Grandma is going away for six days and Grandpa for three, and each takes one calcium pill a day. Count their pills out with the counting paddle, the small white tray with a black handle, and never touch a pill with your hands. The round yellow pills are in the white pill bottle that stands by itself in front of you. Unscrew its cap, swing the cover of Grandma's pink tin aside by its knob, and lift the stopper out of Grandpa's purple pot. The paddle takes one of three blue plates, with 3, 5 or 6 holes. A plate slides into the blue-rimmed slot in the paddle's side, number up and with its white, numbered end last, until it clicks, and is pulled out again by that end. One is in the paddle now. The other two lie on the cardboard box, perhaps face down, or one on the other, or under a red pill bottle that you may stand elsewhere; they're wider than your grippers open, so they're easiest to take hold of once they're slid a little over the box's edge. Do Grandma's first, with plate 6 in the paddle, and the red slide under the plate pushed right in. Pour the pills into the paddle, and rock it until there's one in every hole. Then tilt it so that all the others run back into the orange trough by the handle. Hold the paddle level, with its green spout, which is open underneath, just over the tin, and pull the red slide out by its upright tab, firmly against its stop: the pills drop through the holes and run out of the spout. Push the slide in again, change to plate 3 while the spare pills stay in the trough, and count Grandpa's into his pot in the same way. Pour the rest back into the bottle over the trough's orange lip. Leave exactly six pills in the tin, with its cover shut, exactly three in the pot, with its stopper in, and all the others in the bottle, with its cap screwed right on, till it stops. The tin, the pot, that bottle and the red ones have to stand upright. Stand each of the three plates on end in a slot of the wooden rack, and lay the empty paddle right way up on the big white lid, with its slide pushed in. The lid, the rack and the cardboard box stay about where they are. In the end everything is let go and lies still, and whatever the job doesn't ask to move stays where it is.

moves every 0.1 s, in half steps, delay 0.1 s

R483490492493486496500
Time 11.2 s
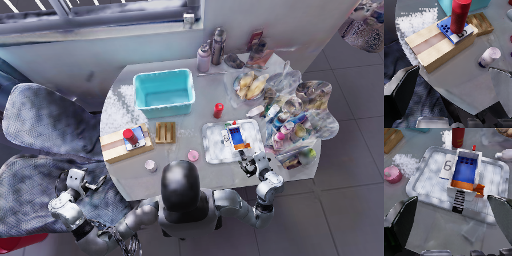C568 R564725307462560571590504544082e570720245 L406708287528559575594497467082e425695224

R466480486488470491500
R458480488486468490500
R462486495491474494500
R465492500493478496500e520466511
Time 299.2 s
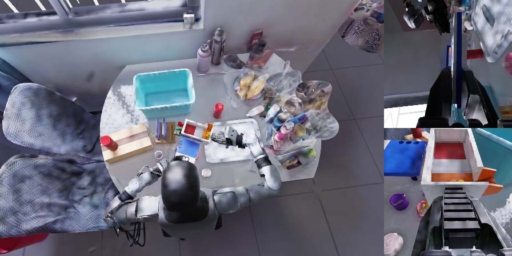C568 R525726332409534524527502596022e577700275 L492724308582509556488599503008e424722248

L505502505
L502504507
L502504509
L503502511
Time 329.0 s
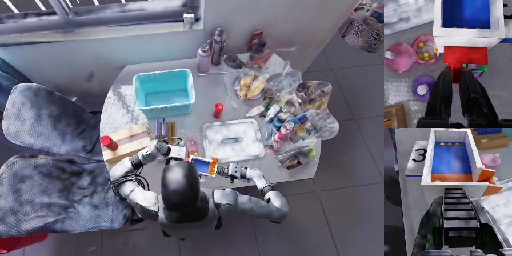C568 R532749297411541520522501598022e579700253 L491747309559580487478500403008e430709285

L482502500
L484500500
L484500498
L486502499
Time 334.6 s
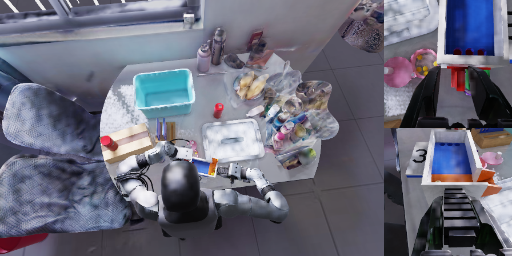C568 R533749296411542518521502598022e579700253 L498748308558581487479500402031e435711290

R497496503 L504500491
R497496503 L504500491
R497496503 L504500491
R497496503 L506500491
R499496504 L506500493
R499496504 L504500493
R499496504 L504500493
R499496504 L504500493
R499496504 L504500493
R499496504 L504500493
R499498504 L504500493
R499498504 L504500493
R500498502 L504500493
L503500495
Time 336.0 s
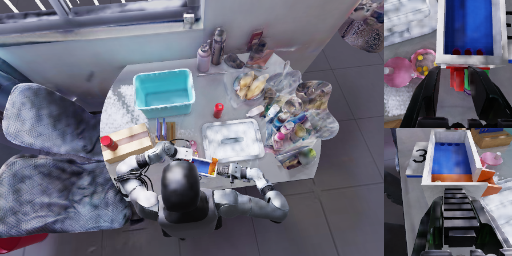C568 R533749297411542518521501598022e579700254 L498748308558580487479500402031e434710289

L503500495
L499490496
L494478499500502498500
L490468500
L489464503503502497500
R501504496 L487466509505500497500
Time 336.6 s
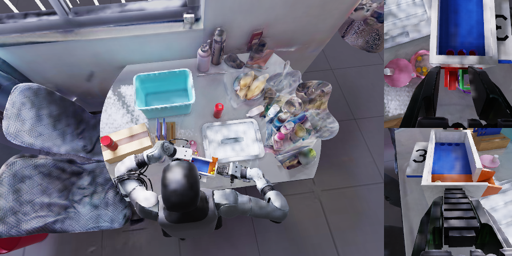C568 R532748297411541520522500598022e579700253 L497744307559580485476500403031e433709289

R501504496 L485468513505498497500
R501504496 L482468514
R501504496 L486476513
R501504496 L491476520512500495500
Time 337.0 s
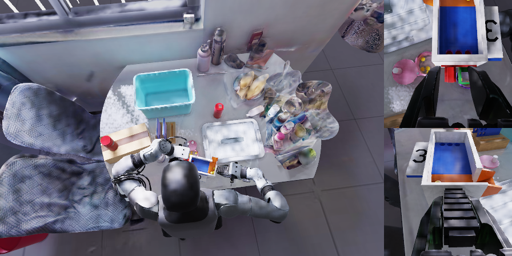C568 R532748297411541520522500598022e579700253 L496739307560578485475502403031e432707288

R501504496 L493476527519502488500
R501504496 L492474533525502483500
R505496505 L492480531522500487500
R511490515500502500490 L493484527519500488500
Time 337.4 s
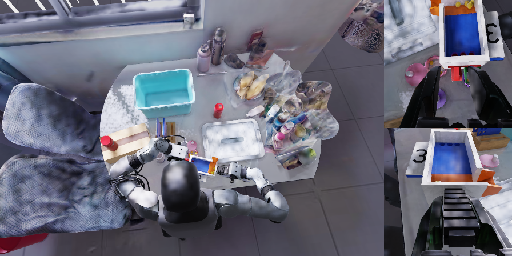C568 R532748297411541520522501598022e580700254 L496735309566574489472512405031e430706287

R514484526 L494486525516500492500
R517480533502506500490 L492488525514498491500
R517480533500506500490 L492488525514498493500
R516484527500506500490 L490492522514498493500
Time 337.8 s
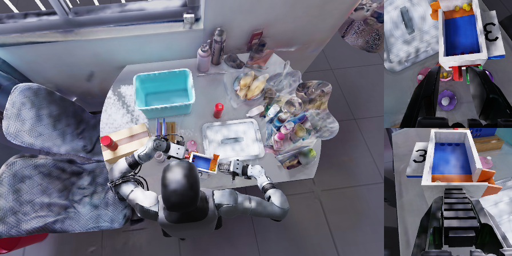C568 R534746301411541521523501597022e580699255 L496733311571570493470521407031e429707285

R515488530502506500490 L491492520514498495500
R514490534502506500490 L491492520514496495500
R515492539502508500490 L491490520514496493500
R516494537500508502490 L491492520514496493500
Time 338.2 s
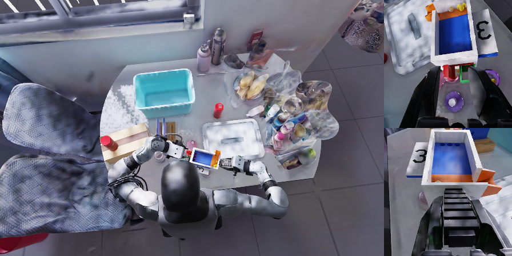C568 R536744306411540523525500597022e580699257 L496731313574567496469529409031e428708284

R516498535498508501490 L491492520514498495500
R516496535500508502490 L491490520514498495500
R515498532500508502490 L489492520512496495500
R508494533500506502490 L489492520512496495500
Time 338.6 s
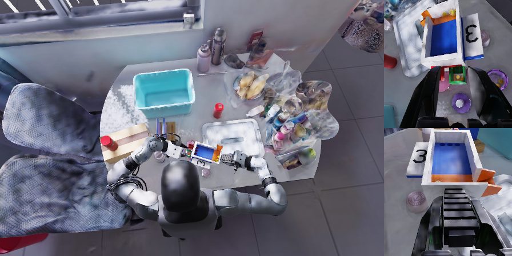C568 R538743311412539526529500596022e580701259 L496730314578563499470536412031e427709282

R504490534500506502490 L489492518512496495500
R502488535500506502490 L489492518514496495500
R500488535500506502490 L489492518514496495500
R499488537500506502490 L489492518514496493500
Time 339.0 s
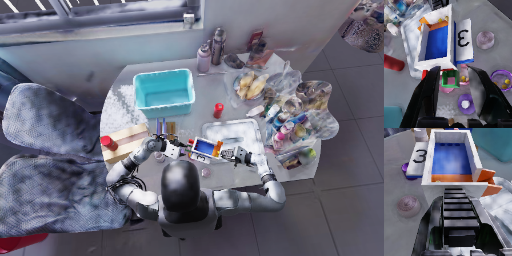C568 R537742316412537528530501595022e579703262 L495728315581559501470543414031e426710281

R499488537500506502490 L489492518512496493500e498512491
R500488533500506502490 L489492518512496495500
R497484530 L490492516511498497500
R491480527501504502490 L488492516513498497500
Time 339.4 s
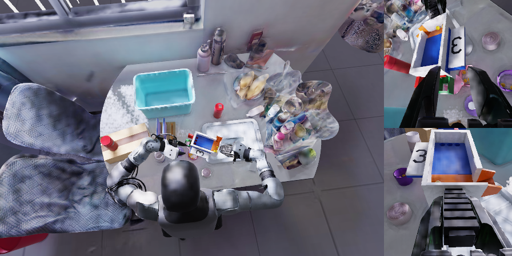C568 R536740322412536529532502595022e579704265 L495727316584554504472549418031e426711280

R485476527 L488494514512498495500
R483474527503500503490 L488494514512496495500
R483474529 L488492514514496495500
R485474527 L488492514514496495500
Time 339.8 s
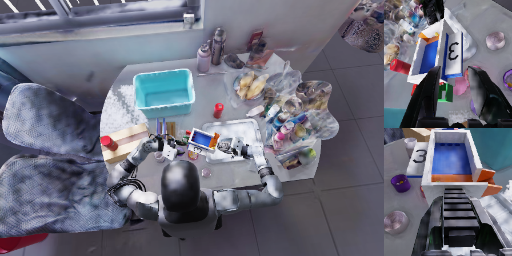C568 R533737325411535529532502595022e578704267 L495726317586550506473556421031e426712278

R486478525501502502490 L488494514512496495500
R486472523503500503490 L488494514512496495500
R485468521503498503490 L489494512512496495500
R485466519503496503490 L489494512513496497500
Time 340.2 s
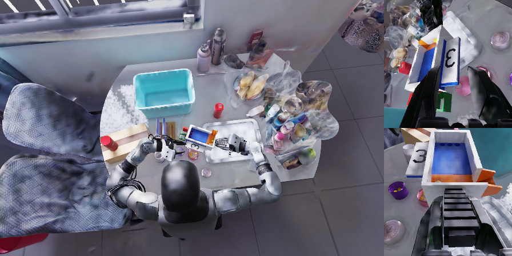C568 R530734328410534528531502595022e578704270 L494724317589545508475562425031e425713277

R484464517503496503490 L487496511513496497500
R486464517503496503490 L487496511513496497500
R484464517503496503490 L487496511512496495500
R486464517503496503490 L487494509512496495500
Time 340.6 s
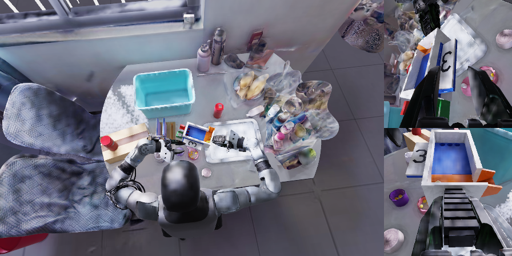C568 R527730330409532526528502596022e577703273 L494723317590541511477568430031e425714275

R493474513 L484490508521496491500
R498484508 L480484505532498485500
R502488509 L475484500541496483500
R502486509 L474482496543496484500
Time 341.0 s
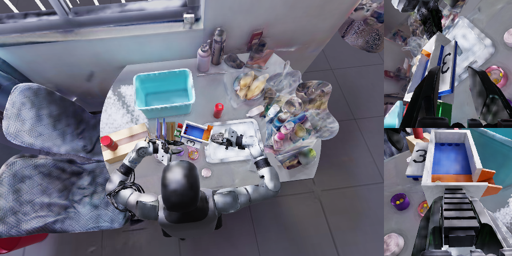C568 R525728331408532524526503596022e577703274 L492721317594532515484578440031e424716272

R502486509 L475486494546496489500
R502486509 L474490496547494491500e502526467
R502486509 L478498499547492495500e507530471
R502486509 L481502504548490499500
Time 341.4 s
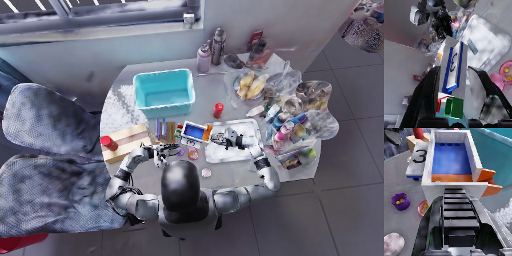C568 R525728331408532524526503597022e577703274 L489719315596517523492592462031e424719267

R502486509 L485508513540490506500
R502486509 L489514518531490508500
R502488509 L493514521523490508500
R502488509 L493516519521492507500
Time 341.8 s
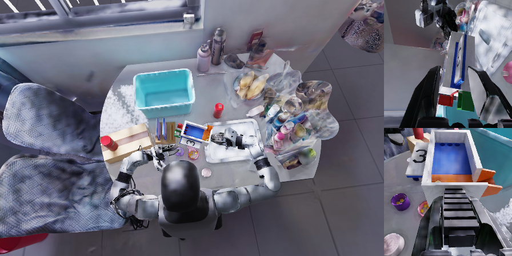C568 R525728331408532524526503597022e577703275 L487720316595511530493598484031e426724264

R502488507 L492512515511494505500
R502488507 L493512513507494506500
R502488507 L494508515505494505500
R502490507 L498508516507494504500
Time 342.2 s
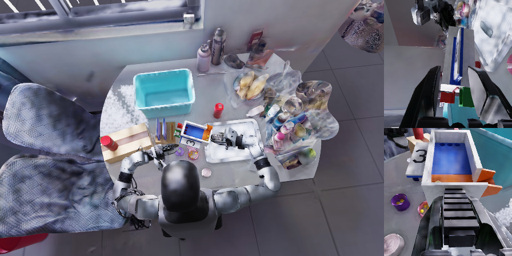C568 R525727331408532524526503597022e577703275 L487721318594511533491599492031e427726265

R504490507 L498508516505496503500
R504490507 L497508514505496503500
R504490507 L497508514505496503500
R502490507 L497510514505496503500
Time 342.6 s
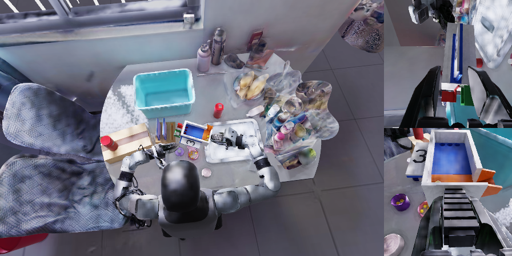C568 R525727331408532524526503597022e577703275 L487722319593511534490599496031e428727266

R502490507 L496508516505494503500
R502488507 L496508516505494503500
R502490507 L497506514505496503500
R502490507 L497506514505496505500
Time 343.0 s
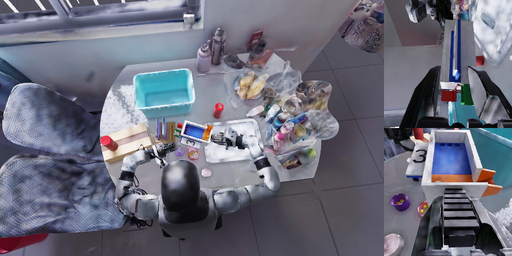C568 R525727331408532524526503597022e577703275 L488723321593511536489599500031e430728267

R502490507 L497506514503496503500
R502490507 L497508514503496503500
R502490507 L497506512
R502490507 L496504509
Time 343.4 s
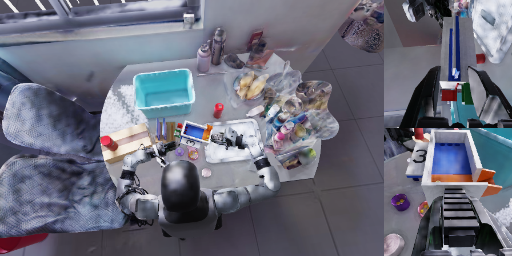C568 R525727331408532524526503597022e577703275 L488724322592511536487599503031e430728268

R502490507 L497502505
R502490507 L495502505
R503492505 L495502505
R501494502 L497502505
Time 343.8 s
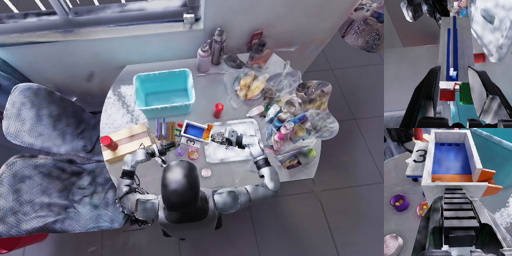C568 R525727332408531524526502597022e577703275 L488724322592511537487599503031e430728268

R501498502 L497502505
L495502505
L495502505
L497502505
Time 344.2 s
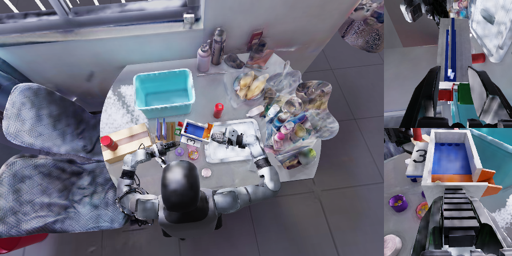C568 R526726332408531525527501596022e577703275 L488724322592511536487599504031e430728268

L497502505
L495502505
L497504505
L497502505
L495504505
L495502505
L495502505
L495502505
L495502505
L495502505
L495502505
L495502505
L497502503
L497502503
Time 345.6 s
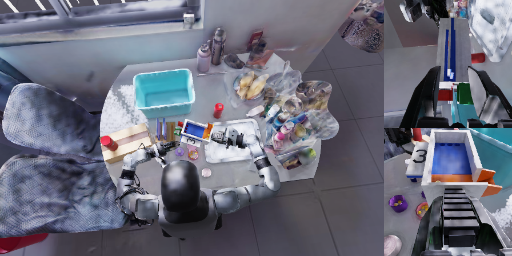C568 R525726332408531525527501596022e577703275 L488724322592511537486599504031e430728268

L497502503
L497502503
L497502503
L497502503
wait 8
L517500508500500500494
L528500513500500500494
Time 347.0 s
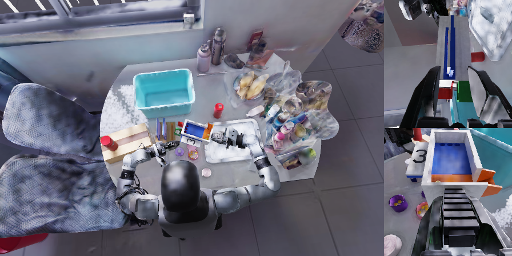C568 R525726332408531525527501596022e577703275 L488724323592511538486599503031e431728268

L534502514
L523504508
L519502507
L517500506
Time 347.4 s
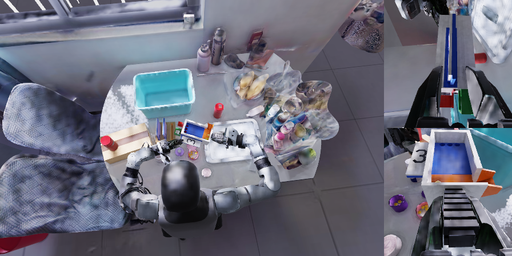C568 R525726332408531525527501596022e577703275 L492724325592511538487599503026e433729271

L519498507
L517500506
L515502506
L514502503
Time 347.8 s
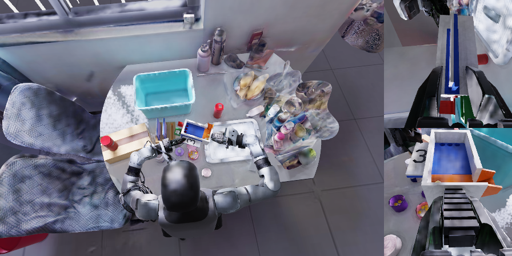C568 R525726332408531525527501596022e577703275 L495724326592511538486599503026e434730272

L514500503
L514498503
L512498503500502502481
L506500499500502502481
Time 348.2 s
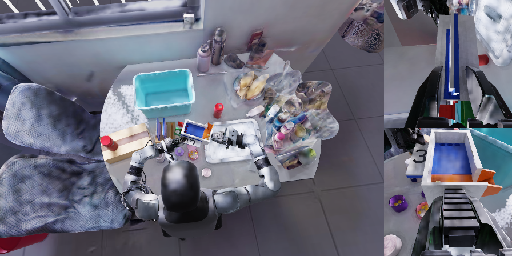C568 R525726332408531525527501596022e577703275 L496724327592512538486599503022e435730273

L504498499500500500491
hold
hold
hold
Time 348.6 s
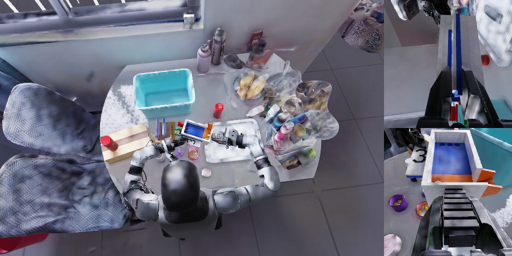C568 R526726332408531525527501596022e577703275 L497724327592512538486599503008e436730273

hold
hold
hold
hold
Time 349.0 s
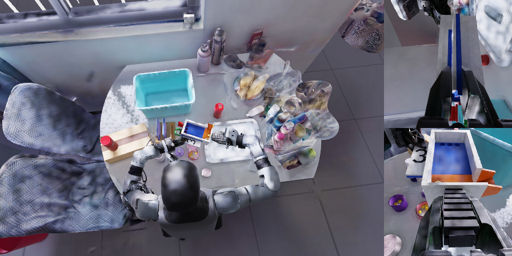C568 R526726332408531525527501596022e577703275 L497724327592512538486599503008e436730273

L499500494
L498500491
L498500489
L497500489
L495500486
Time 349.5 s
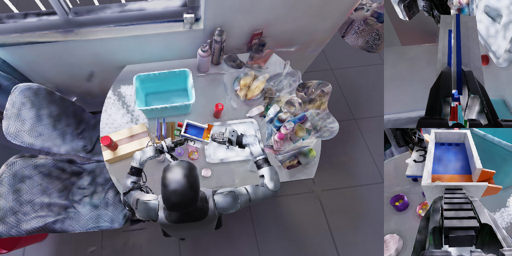C568 R525726332408531524526502597022e577703275 L497724327591512539486599503008e435731272

L496502485
L497502485
R503498505 L497502485
R503500505 L496500483
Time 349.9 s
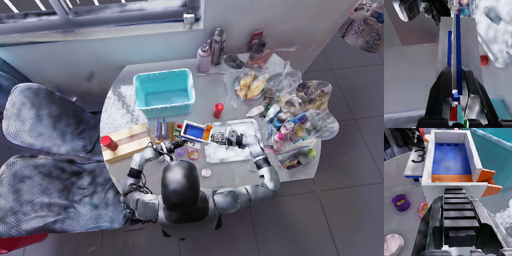C568 R525726331408531523525502597022e577703275 L496724325591511539487599502008e435731271

L497502487
L497502487
L497502487
L496502483
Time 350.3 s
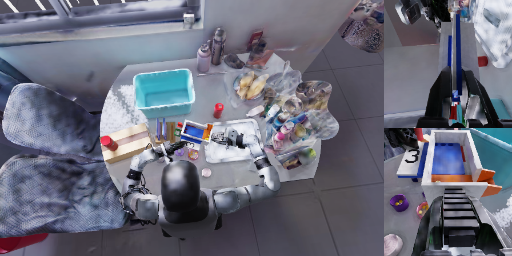C568 R525726332408531524526501597022e577703275 L496724323592511539486599503008e434731269

L495502486
L495502486
L495502486
L496502485
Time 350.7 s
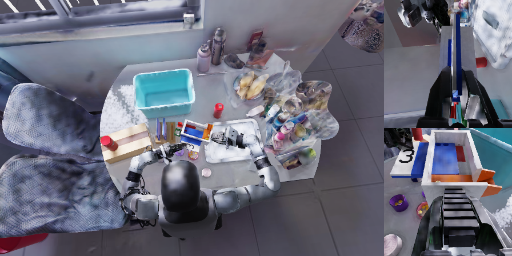C568 R525726332408531524526501597022e577703275 L495724321592511538486599503008e434731267

L497502489
L497500489
L495502486
L496502485
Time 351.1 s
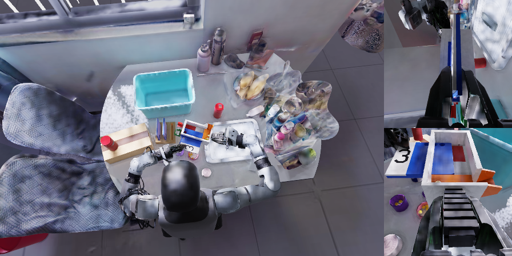C568 R525726332408531524526501597022e577703275 L495724319592512538486599503008e433731265

L495502488
L495500488
L495500488
L495500486
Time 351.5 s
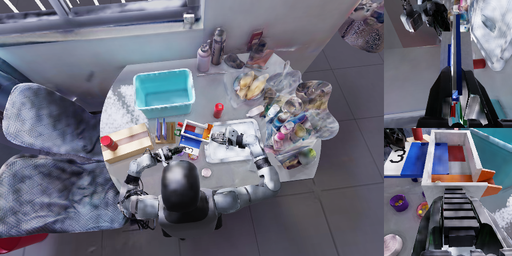C568 R525726332408531524526501597022e577703275 L494724317592512538486599503008e432732264

L497502489
L495502488
L495502488
L495502486
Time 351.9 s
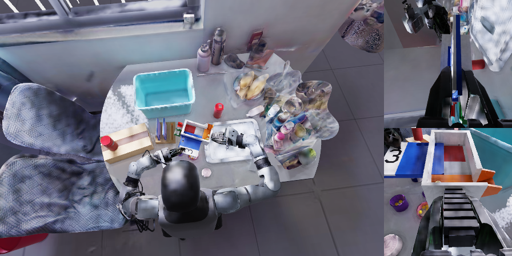C568 R525726332408531524526501597022e577703275 L494724315592511538486599503008e432732262

L497500489
L495500488
L495500486
L495502486
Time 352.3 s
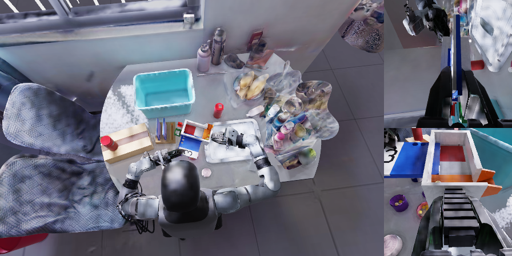C568 R525726332408531524526501597022e577703275 L493724314592512538486599503008e431731260

L497502489
L495502488
L495502486
L495500486
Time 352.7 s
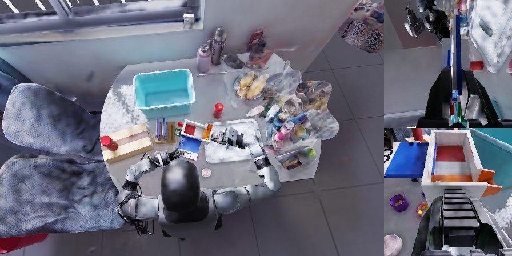C568 R525726332408531524526501597022e577703275 L493724312592511539486599503008e431731258

L497500489
L495500488
L495502486
L496502485
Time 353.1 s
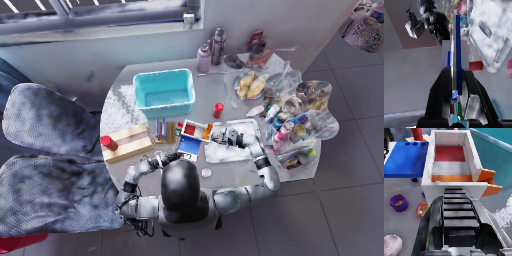C568 R525726332408531524526501597022e577703275 L492724310592512538486599503008e431731256

L497496489
L497494489
L497494489
L497494485
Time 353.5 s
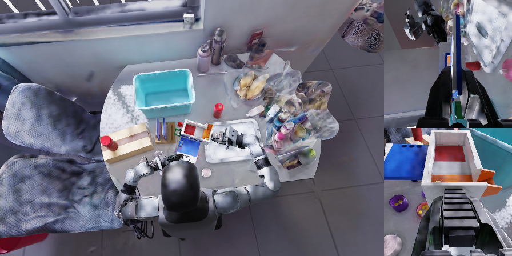C568 R525726332408531525526501596022e577703275 L492725308591513539485599502008e430731254

L497492487
L498492491
L499494496
L500494498
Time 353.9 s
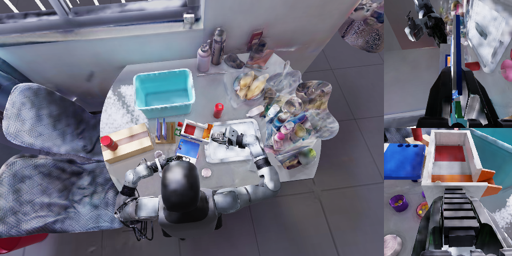C568 R525726332408531525526501596022e577703275 L491724307591514539484599502008e430731252

L500496498
L500496498
L500496498
L500496498
L500496498
L499496498
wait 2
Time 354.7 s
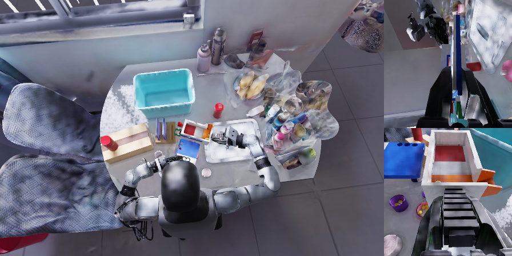C568 R525726332408531525526501596022e577703275 L491724306592512538485599503008e430731252

hold
hold
hold
hold
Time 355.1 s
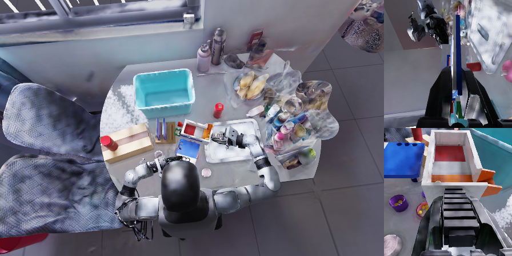C568 R525726332408531525526501596022e577703275 L491724306592512538486599503008e430730252

R504498499500504500490 L490496498497500497492
R508494500500506500490 L479492495493500494492
R510490500500510500490 L471488493492500490493
R510486502501510502490 L469484492493498488493
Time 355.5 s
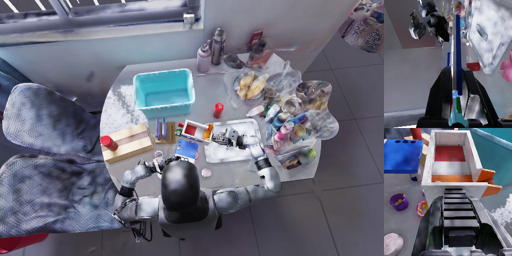C568 R526726332409532526528502596022e577702274 L489723306592512538488599500008e428729251

R510488500501510502490 L469484492493498488493
R510486502501510502490 L469484492492498490493
R510486502502510500490 L473484493492498490493
R518490502502510500490 L474484496492498490493
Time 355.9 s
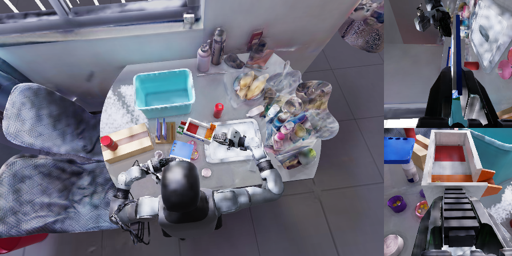C568 R528725331411532531534502594022e578700271 L484721304592508539494600494008e426726248

R525494498502510500490 L474484496491498487493
R531496499501510502490 L472484497491498487493
R535494500502508500490 L472484497491496486493
R535494500504508501490 L472484497491496486493
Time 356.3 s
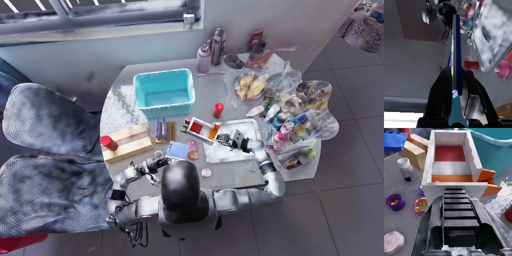C568 R533725331413532537539503592022e579698269 L479719303592504539501599488008e425723246

R527496498502506500490 L478486497493496488493
R526500496 L482488500492498490493
R526500494502504500490 L485488501492496490493
R533506490 L483488502490496489493
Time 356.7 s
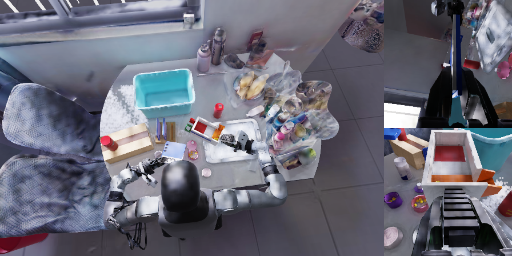C568 R537726330414531540542502591022e579697267 L476717303591500541508598483008e424721244

R531506489 L483488502491496487493
R531504491502504500490 L483486504491496487493
R529506491 L485488503492496490493
R520504495 L482484506486492482493
